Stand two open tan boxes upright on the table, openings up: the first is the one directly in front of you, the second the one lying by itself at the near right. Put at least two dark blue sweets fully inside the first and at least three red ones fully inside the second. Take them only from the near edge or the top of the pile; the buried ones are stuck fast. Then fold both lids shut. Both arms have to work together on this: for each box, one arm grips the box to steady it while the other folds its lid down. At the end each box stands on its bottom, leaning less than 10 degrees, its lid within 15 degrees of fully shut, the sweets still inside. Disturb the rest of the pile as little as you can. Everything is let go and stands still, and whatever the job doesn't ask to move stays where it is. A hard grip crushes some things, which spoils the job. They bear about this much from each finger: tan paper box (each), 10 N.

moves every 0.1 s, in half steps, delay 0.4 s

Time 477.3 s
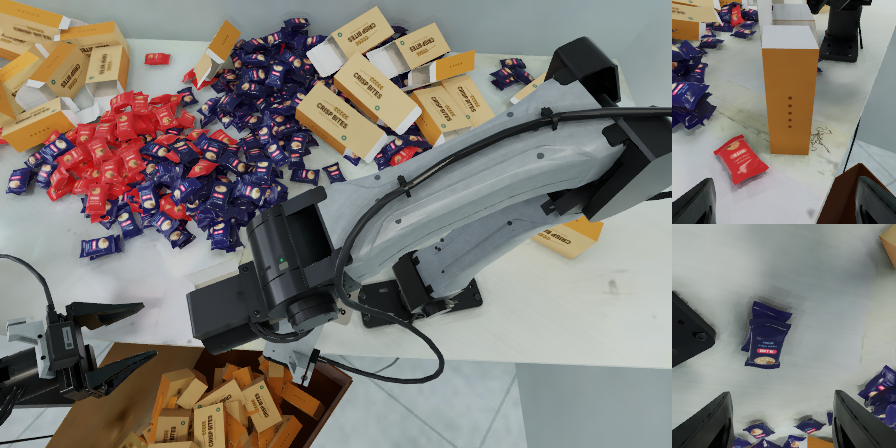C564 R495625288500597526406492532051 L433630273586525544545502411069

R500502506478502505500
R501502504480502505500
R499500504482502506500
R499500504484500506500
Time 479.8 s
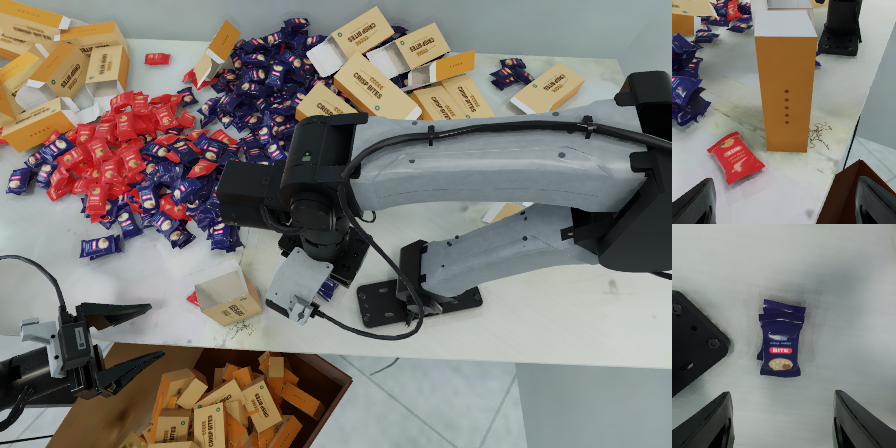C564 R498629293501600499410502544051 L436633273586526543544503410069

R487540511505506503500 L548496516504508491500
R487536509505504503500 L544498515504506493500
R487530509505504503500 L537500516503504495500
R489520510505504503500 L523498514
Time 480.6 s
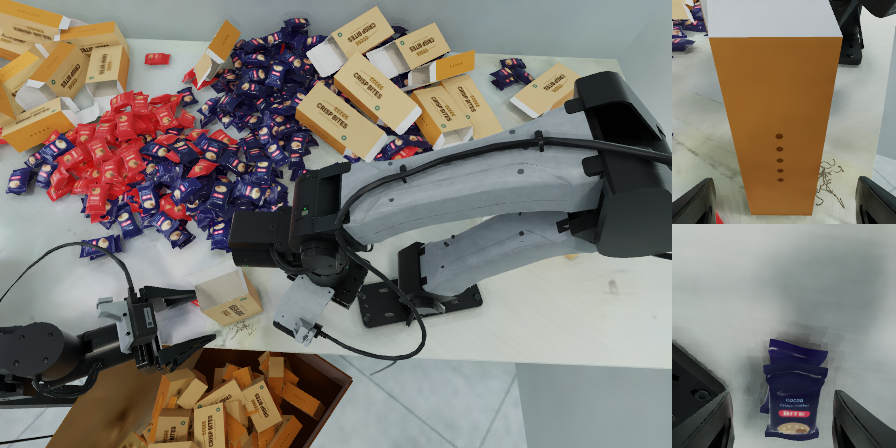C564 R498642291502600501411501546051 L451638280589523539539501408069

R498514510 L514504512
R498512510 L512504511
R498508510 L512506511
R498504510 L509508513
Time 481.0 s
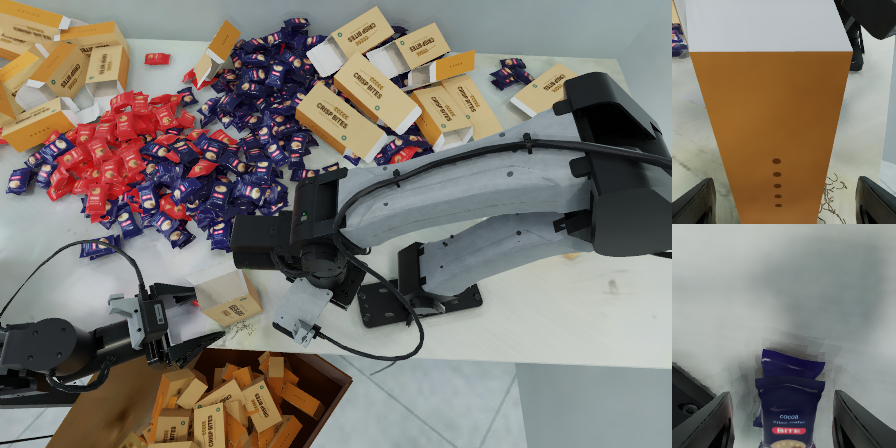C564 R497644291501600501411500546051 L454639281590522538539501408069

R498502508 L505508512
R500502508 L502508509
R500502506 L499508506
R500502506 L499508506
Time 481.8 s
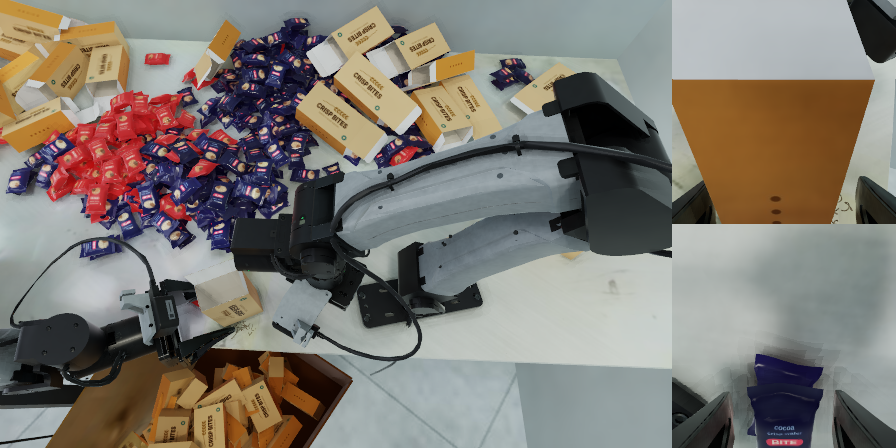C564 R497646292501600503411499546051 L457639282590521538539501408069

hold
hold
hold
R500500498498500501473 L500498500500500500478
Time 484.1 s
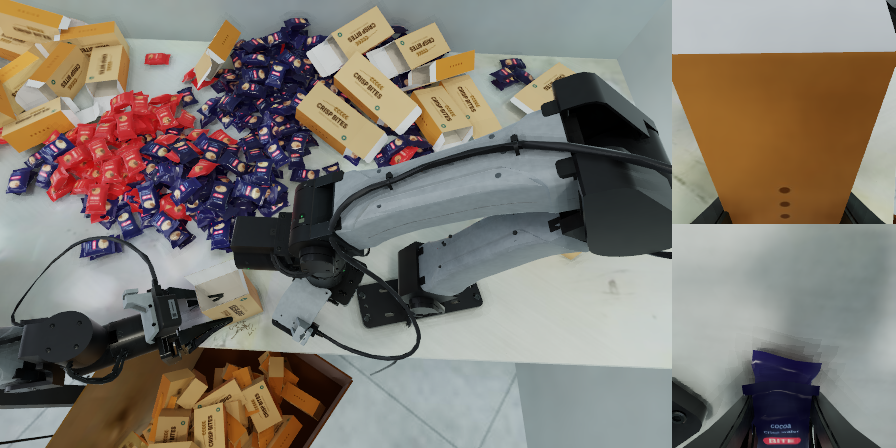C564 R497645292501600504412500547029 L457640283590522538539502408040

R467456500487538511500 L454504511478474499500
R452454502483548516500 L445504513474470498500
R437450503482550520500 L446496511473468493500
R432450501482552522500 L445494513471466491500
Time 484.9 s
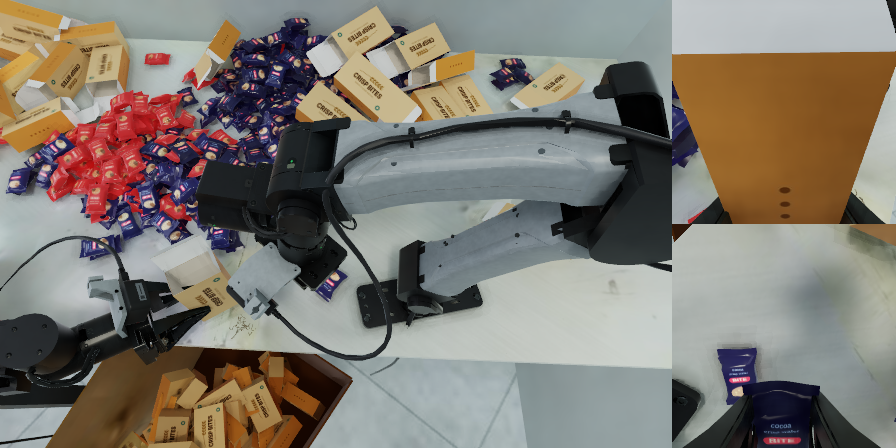C564 R486628293488599497426493567029 L448634285584523549552489415040

R414448505482556531500 L439504513473464493500
R414450507482556531500 L438508515472466495500
R411450509482556532500 L436510515474466496500
R411450511482556532500 L441510512476468496500
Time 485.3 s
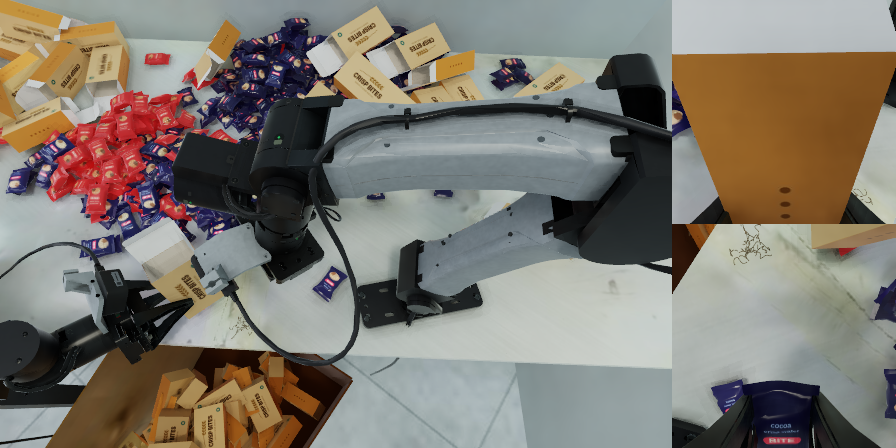C564 R477622293477597494445492583029 L442633287578525557562476425040

R409452510481556534500 L444512509478470499500
R407452510483556535500 L451514508480474499500
R405452509483556535500 L453514507483476502500
R402450512484556537500 L459516506487480503500
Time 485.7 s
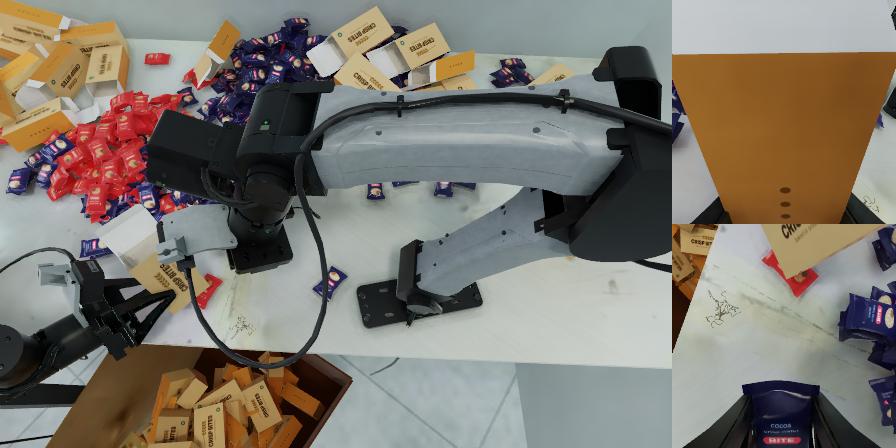C564 R467617294465594494468494595029 L435631288571529564570465438040

R401448516484558537500 L462516505489482503500
R403446517486558538500 L468514502493488504500
R402446519486558538500 L473512501497490505500
R421452517492546533500 L477510500499492504500
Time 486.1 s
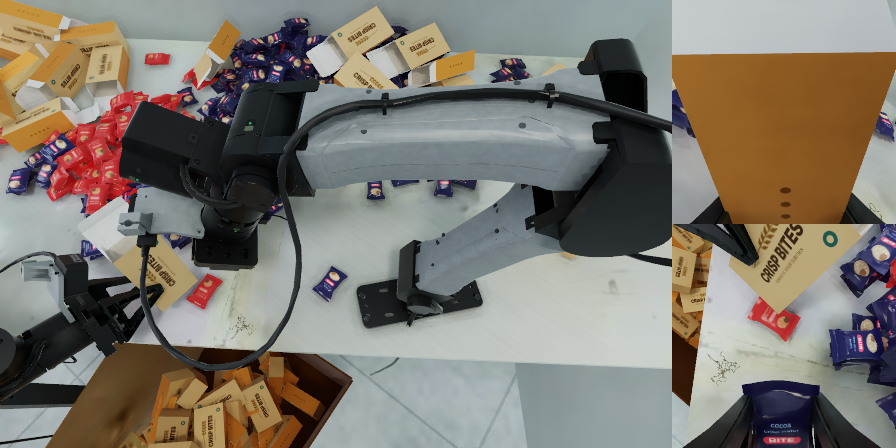C564 R458613294455589496492500600029 L431631289565532568575458449040

R427452519492542533500 L482508499499492504500
R434452518492540531500 L482508499499494504500
R434452516493536529500 L482506499499494504500
R436454515495534528500 L485506500499494504500
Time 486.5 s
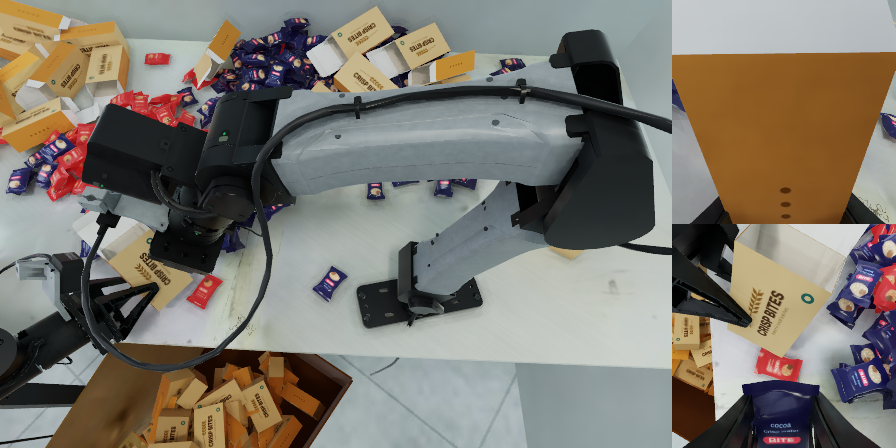C564 R447610294445584502515507599029 L429632290563535570576456453040

R442458516496530526500 L489502501
R447458515496526526500 L496502501
R451460514498524524500
R451458513498522524500
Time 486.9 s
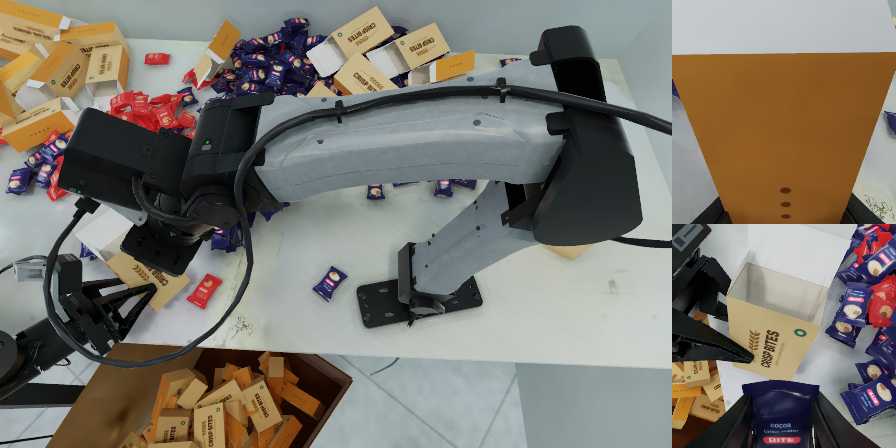C564 R442608295441580508529512595029 L427632290561536570578457454040

R451458513498522524500
R453460513499522522500
R460462513499518520500
R464464512499514518500
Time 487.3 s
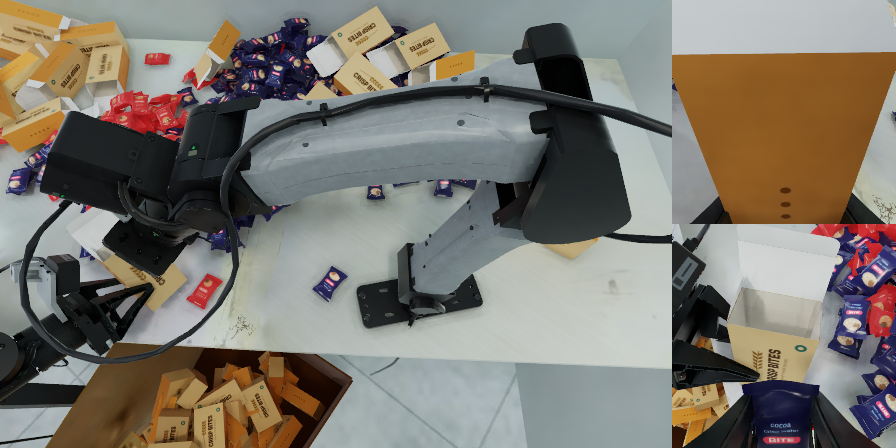C564 R438607296438578512537516591029 L426633290559537572579458456040

R468466511502510517500
R470466511502508517500
R470468511502508517500
R471468509502508517500
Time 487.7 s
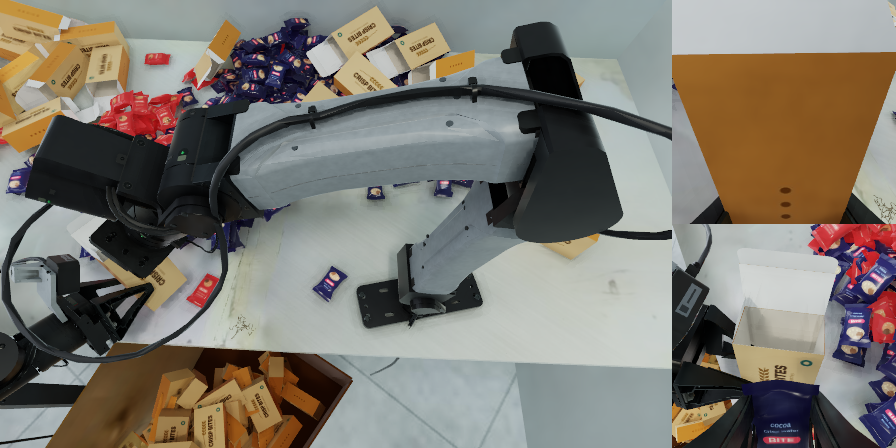C564 R435606296437576515542518589029 L426633290559537572579458456040

R475472508503506513500
R484480506502504509500
R491490502
hold
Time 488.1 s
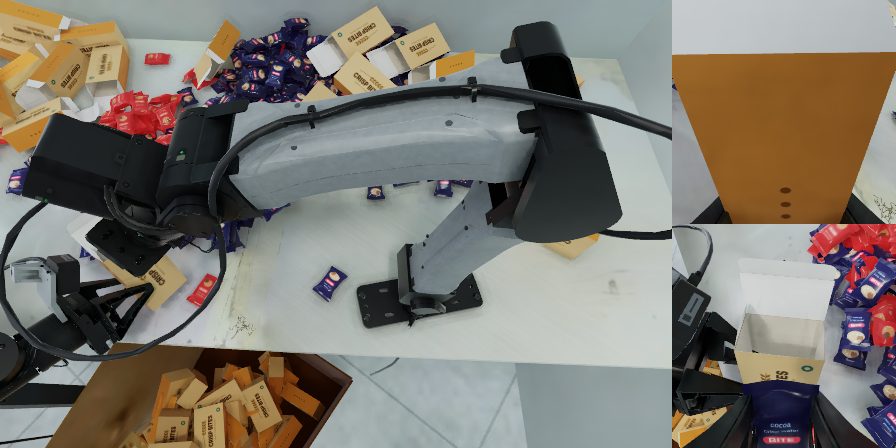C564 R434605296435575516543519588029 L426633290559537572579458456040

hold
hold
hold
hold
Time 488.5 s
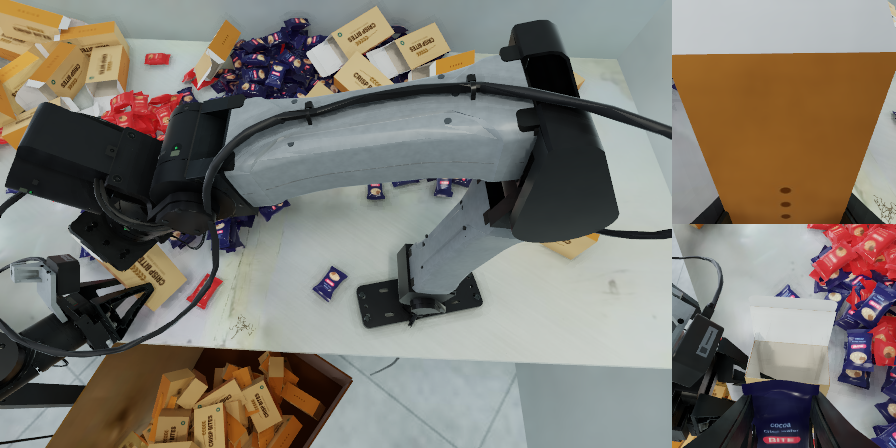C564 R431601297432571518544521587029 L426633290559537572579458456040

R491492510503504505500
R481482520506506510500
R465478532509508513500
R453478540511510515500
R448494543509508513500
R449508541508506508500
R451518537507502506500
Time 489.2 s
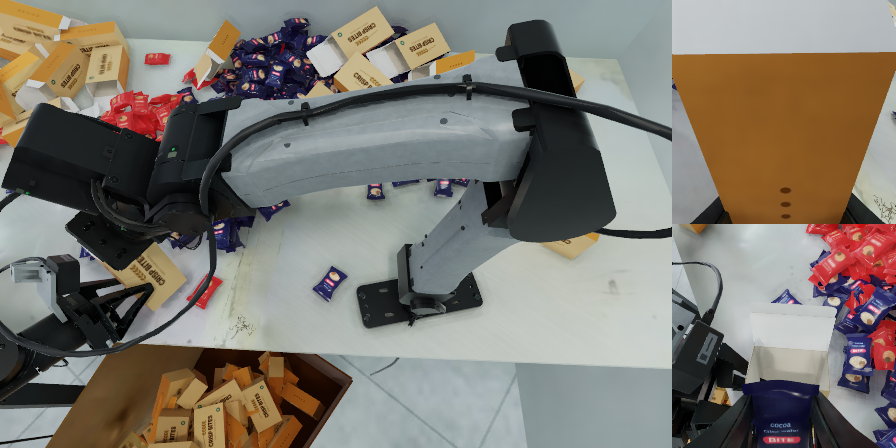C564 R430601298431570520545520587029 L426633290559537572579458456040

R453520531505500505500
R468522521503498505500
R482526508
R495528497
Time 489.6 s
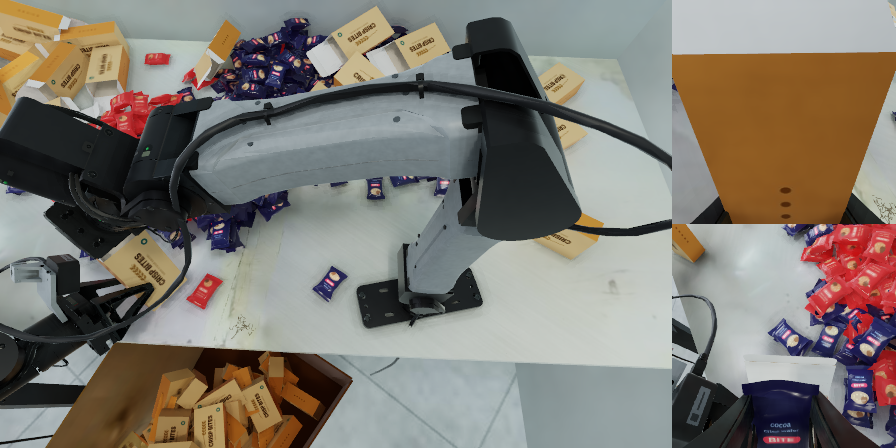C564 R422602303429566524548520585029 L426633290559537572579458456040

R506540491
R510538492
R511534490
R509524488
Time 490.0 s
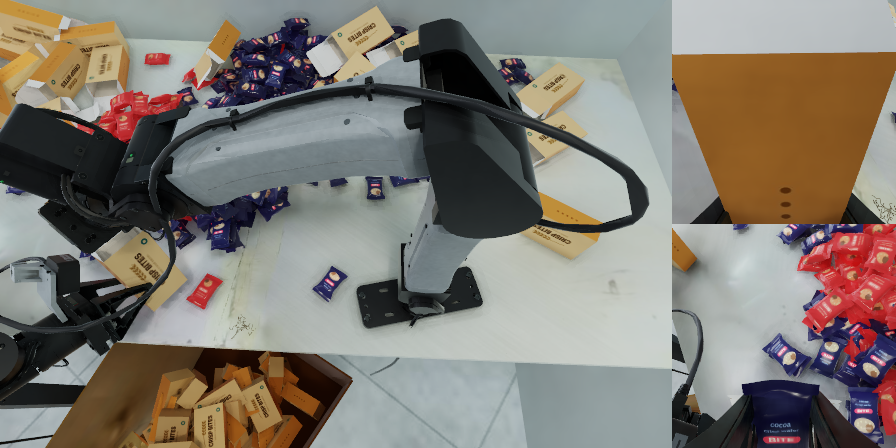C564 R418605306428564526549520585029 L426633290560537572579458456040

R511526490
R514526493
R514520495
R514520495
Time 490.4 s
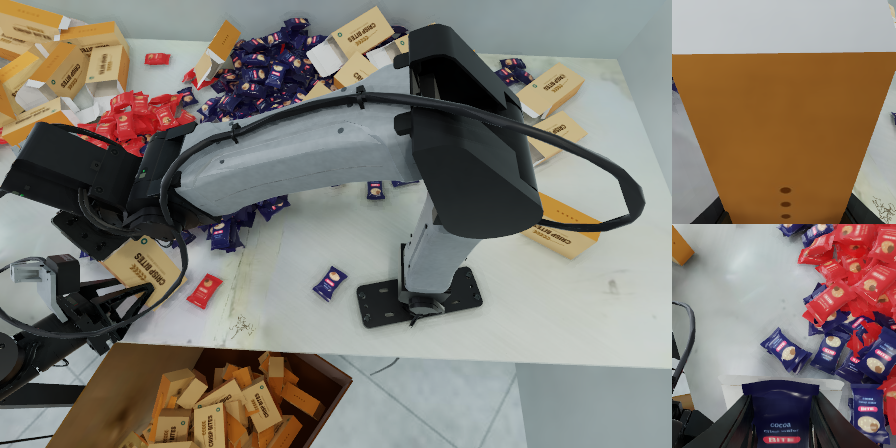C564 R418609305428564526548520586029 L426633290560536572579457456040

R514520495
R514518495
R513514497
R511508499
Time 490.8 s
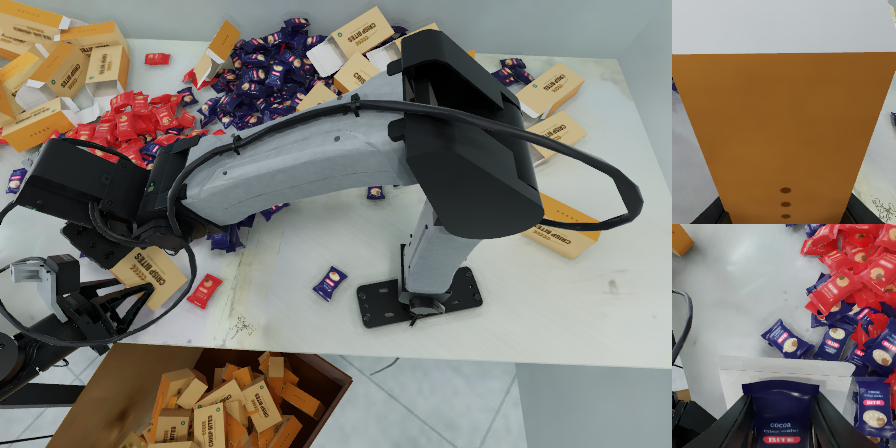C564 R419613303428564525547519586029 L426633290560536572579457456040

R510504501
R510502501
R510504501
R510504501
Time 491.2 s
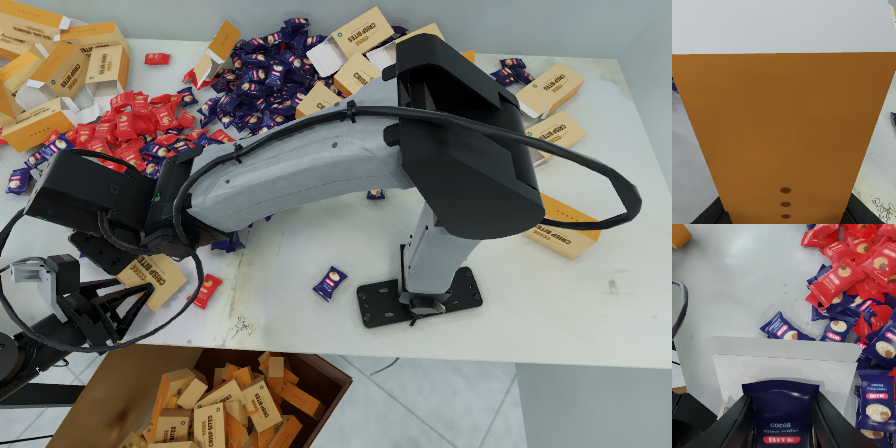C564 R419615302428565525547519586029 L426633290560536571579457456040

R510502501
R506498500
R504492501
R502494500
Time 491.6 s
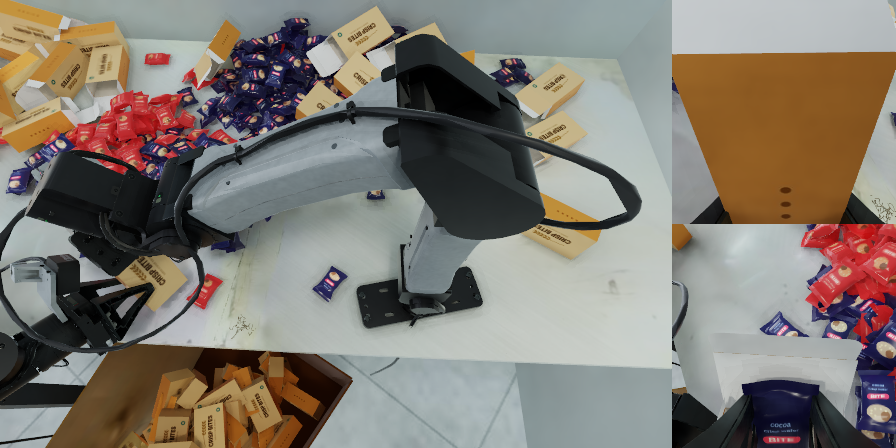C564 R420615302428564525547519586029 L426633290560536571579457456040

hold
hold
hold
hold
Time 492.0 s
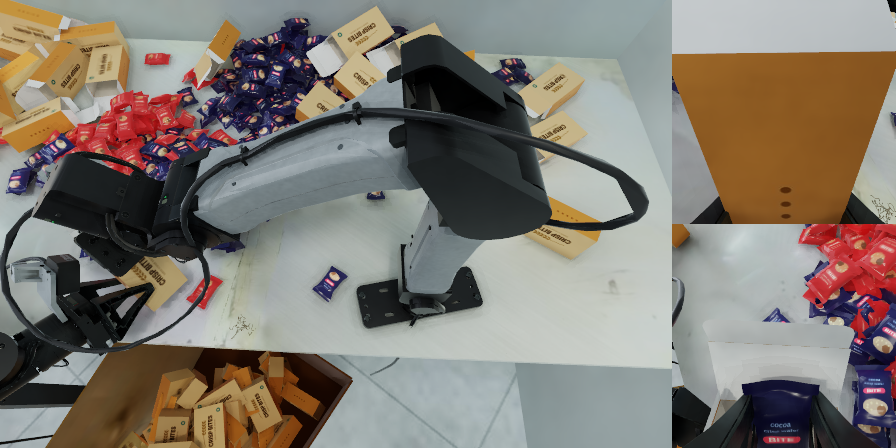C564 R421615302428564525547519586029 L426633290560536571579457456040

hold
R500502500500500500514
R500502500500500500510
R500502500500500500505
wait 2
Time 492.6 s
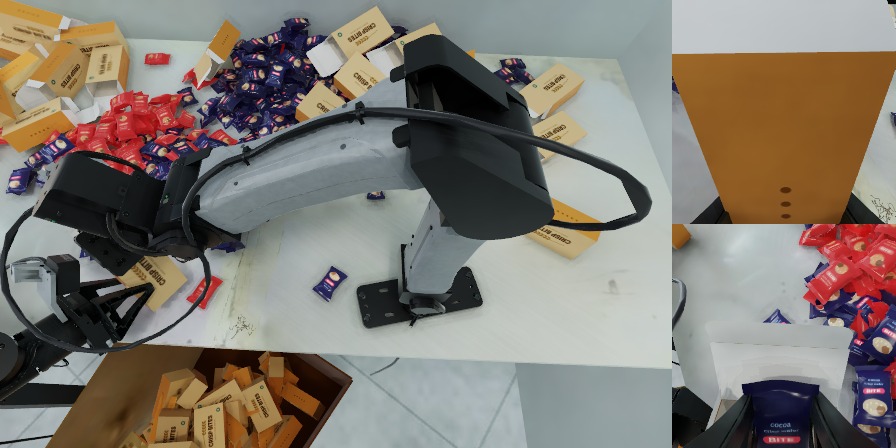C564 R421615302428564525547519586031 L426633290560536571579457456040

hold
hold
R509484498499500496500
R516466496
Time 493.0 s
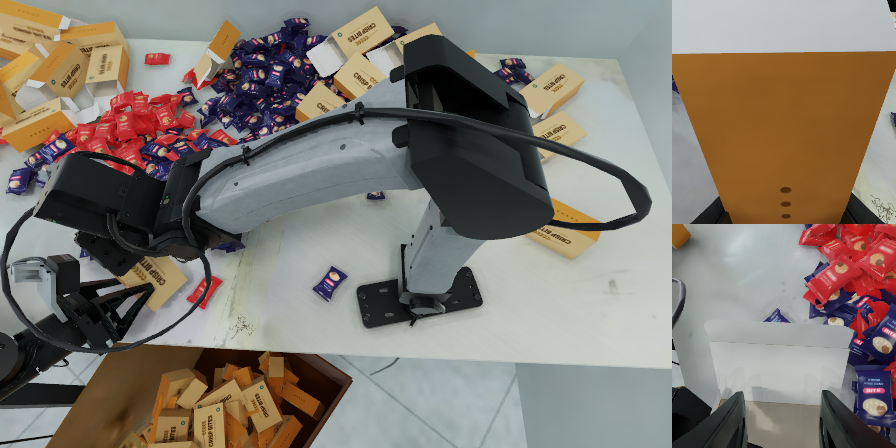C564 R421615302427564525547519586038 L426633290560536571579457456040

R532434498492500483500
R539400500485500476500
R550418515478510472500
R571466530471522466500
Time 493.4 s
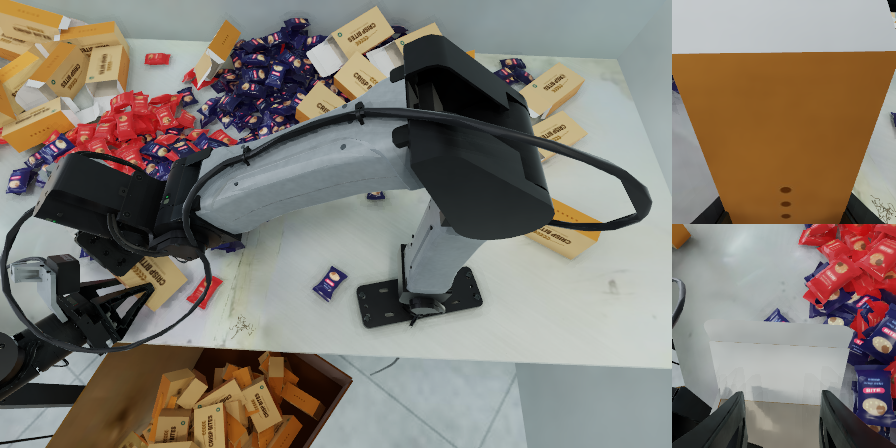C564 R421615302428565525547519586038 L426633290560536571579457456040

R588528543467534459512
R590552545466538456512
R582542543466540463508
R574534543467542467500
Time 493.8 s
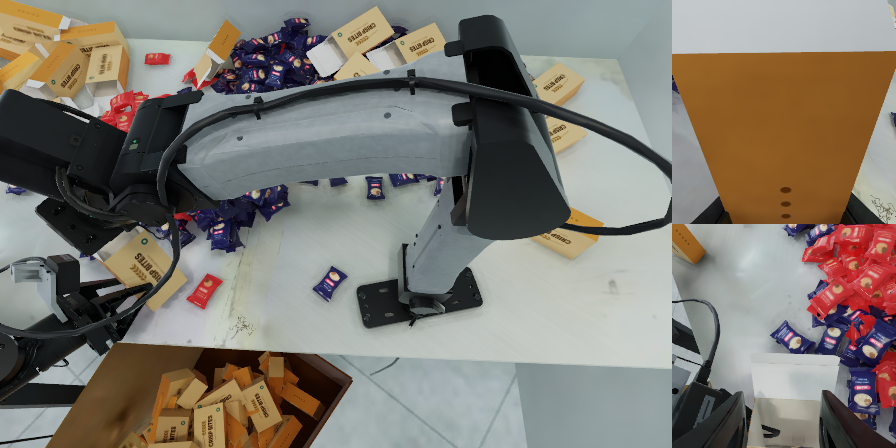C564 R423599303430568524550522584038 L426633290560536571579457456040

R569532544467544469500
R570536542467544469500
R570536542465544468500
R570534540465544468500
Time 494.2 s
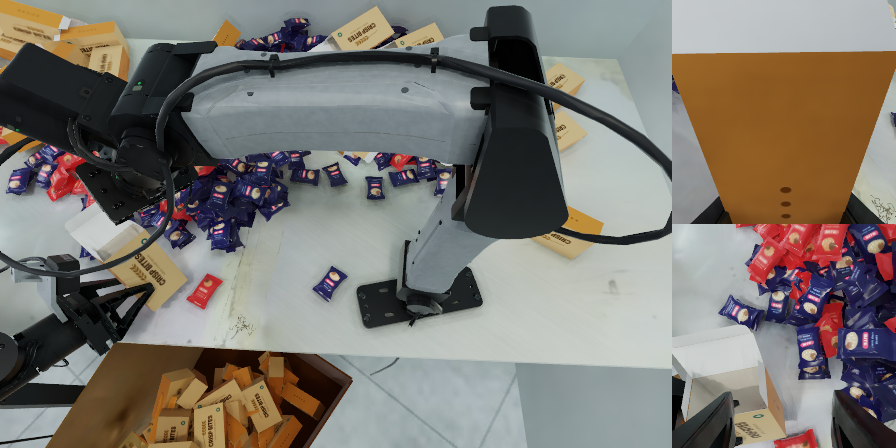C564 R435603312447581525569524568050 L426633290560536571579457456040

R568532540465544468500
R571530537465542468500
R572530535465542468500
R572528533464542470500
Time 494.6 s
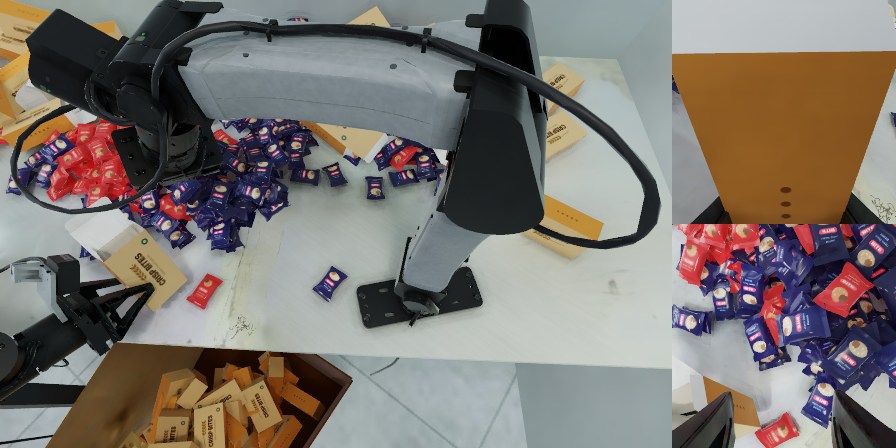C564 R443606322462589525585523547050 L426633290560536571579457456040

R556522516471530476500
R551520511473526477500
R548518508474524479500
R541516508476522480500
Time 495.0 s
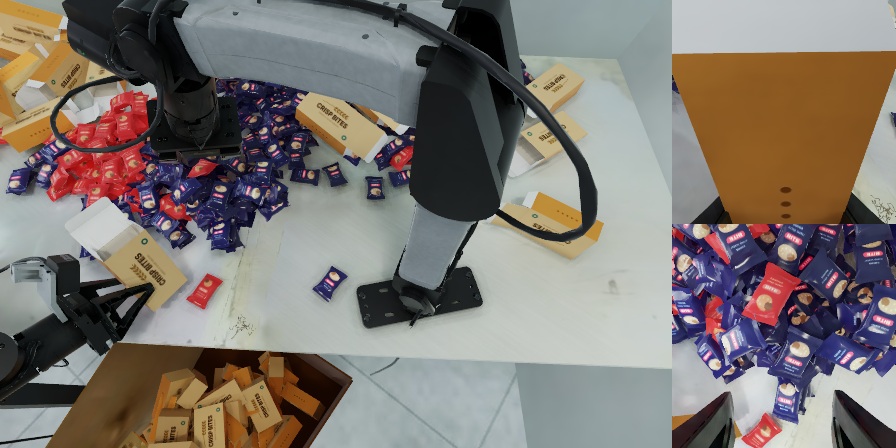C564 R452609331477596519596518523050 L426633290560536571579457456040

R543516511478522480500
R538514505478518482500
R534512502479516484500
R531510500481514485500
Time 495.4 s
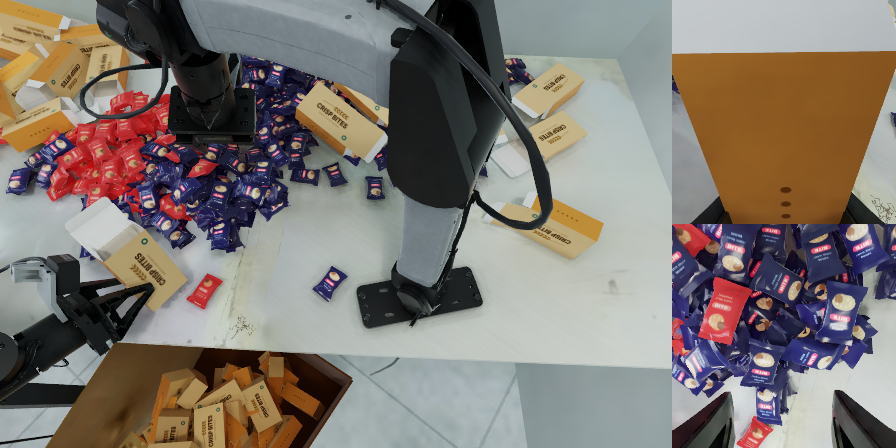C564 R457611336486598513599513507050 L426633290560536571579457456040

R524508494483510485500
R522508493485508488500
R526510496483510487500
R529510499483512485500
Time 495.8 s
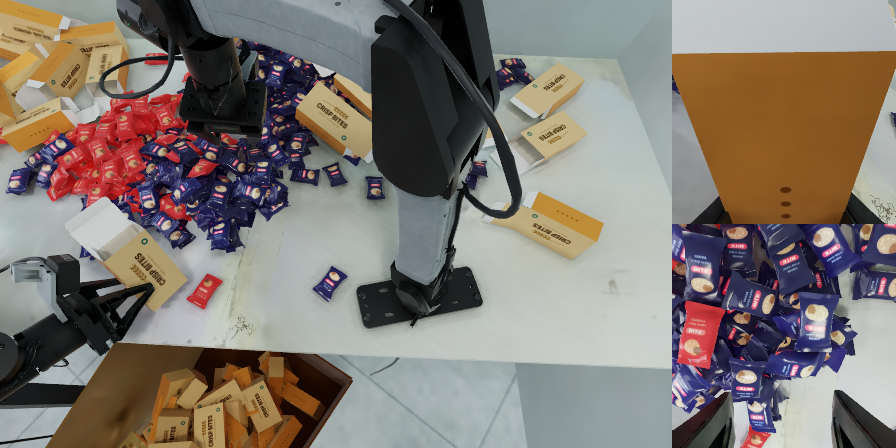C564 R461612340491599509600509497050 L426633290560536571579457456040

R525510498483510485500
R520508493485506488500
R517506488486504490500
R517506488488502491500
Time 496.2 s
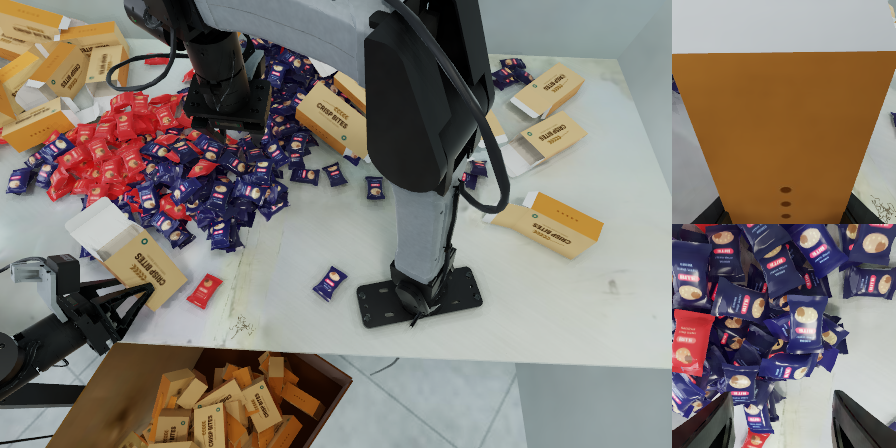C564 R463613341494600507599507493050 L426633290560536571579457456040

R516506487488502491500
R516506487488502491500
R513504489490502491500
R511504490493502494500
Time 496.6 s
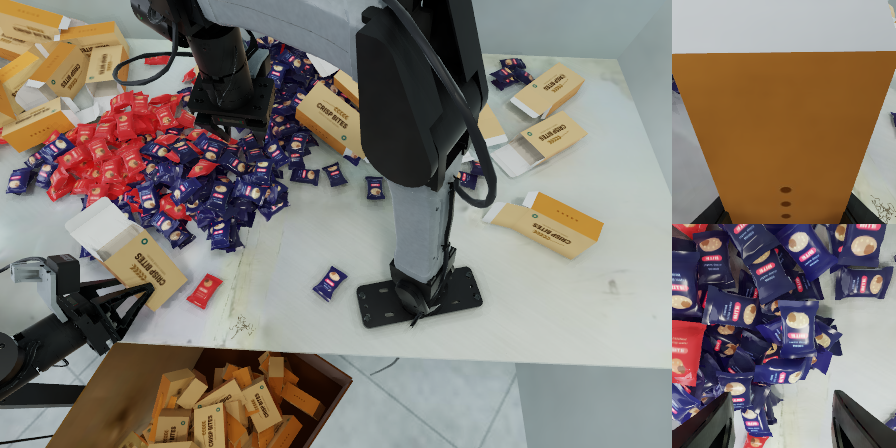C564 R464613342495600505599505490050 L426633290560536571579457456040

R508500494
R505500497
hold
hold
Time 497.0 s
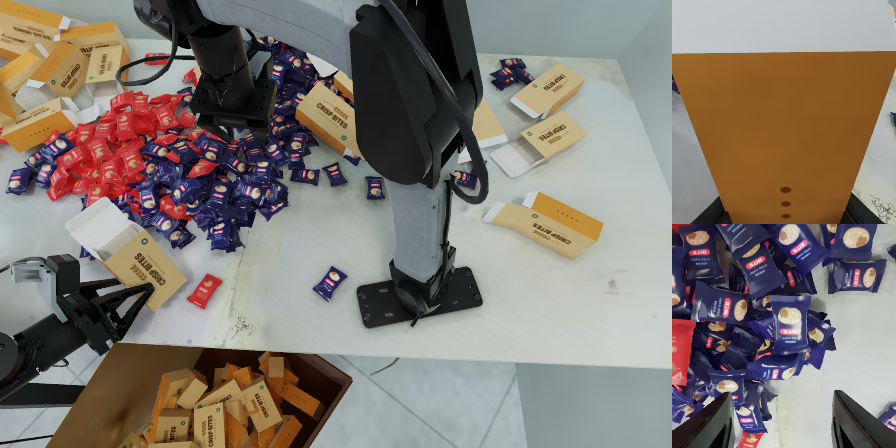C564 R465614341498600501599502489050 L426633290560536571579457456040

hold
hold
R497514512501494494500
R494528523503490486500
